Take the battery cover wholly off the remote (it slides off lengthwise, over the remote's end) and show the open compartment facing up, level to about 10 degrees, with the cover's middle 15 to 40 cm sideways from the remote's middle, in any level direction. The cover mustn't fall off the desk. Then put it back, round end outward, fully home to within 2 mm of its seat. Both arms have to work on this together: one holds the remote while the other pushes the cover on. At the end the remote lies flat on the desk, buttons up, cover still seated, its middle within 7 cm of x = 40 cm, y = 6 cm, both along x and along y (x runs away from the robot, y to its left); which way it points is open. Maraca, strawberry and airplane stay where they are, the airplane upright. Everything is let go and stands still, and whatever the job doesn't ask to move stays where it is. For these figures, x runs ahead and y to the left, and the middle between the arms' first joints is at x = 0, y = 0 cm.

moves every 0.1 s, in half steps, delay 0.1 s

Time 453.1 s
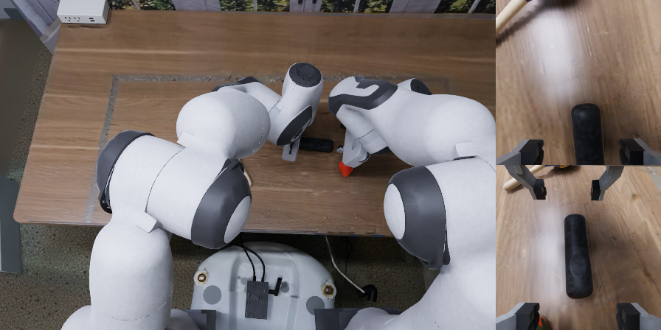C570 R562747362462592507518500598060e570615281 L531750365501600498519501598059e476628290

R498510502 L504510504
R500506502 L502506502
hold
hold
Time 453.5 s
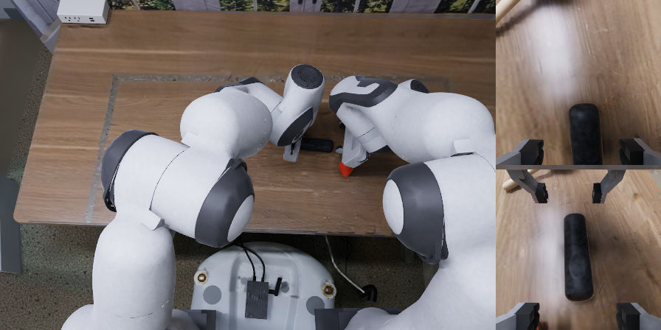C570 R562749363461592506518501598060e570616282 L531752366500600499518501598059e477629290

hold
hold
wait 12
Re528496500
Re558496501
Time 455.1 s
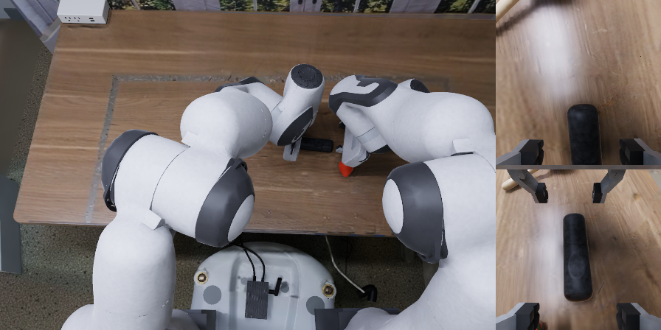C570 R562749363460592506518501598060e572616283 L531752366500600499518501598059e477629290

R504500498e584498501
R510500497e596500500
R508500497e600506498
Re600512500
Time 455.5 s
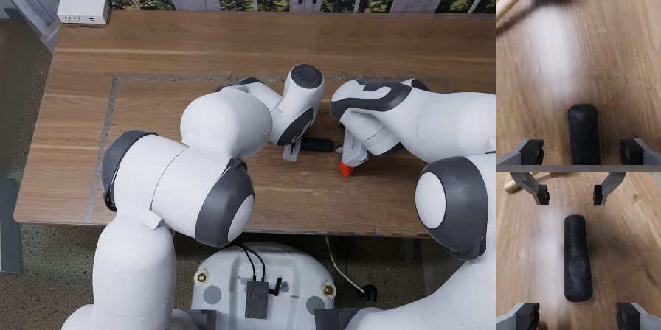C570 R563748363460592506517501598060e582616283 L531752366500600499518501598059e477629290

R494504503e600520502
R489506507e605528505
R489506509e607534505
R493504511e611540503
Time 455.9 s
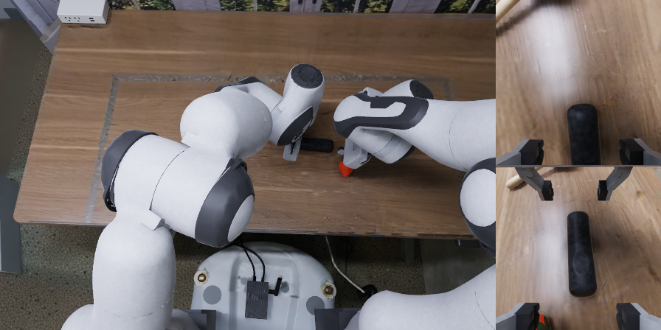C570 R563748361462593505517502598060e595617282 L531752366500600499518501598059e477629290

R499502510e608542497
R501500506
R500498504
R498496502
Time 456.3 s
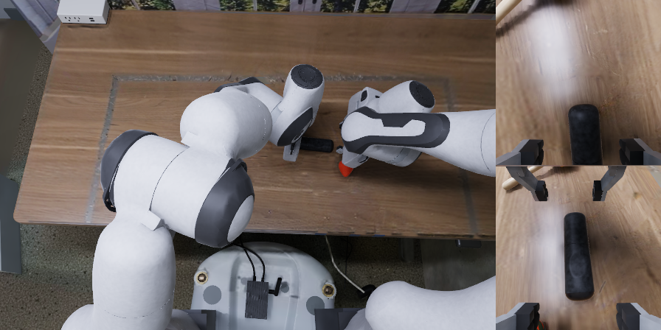C570 R563749363460592506519501598060e608622282 L531752366500600499518501598059e477629290

R496494500
R498492500
R502494500
R508498499
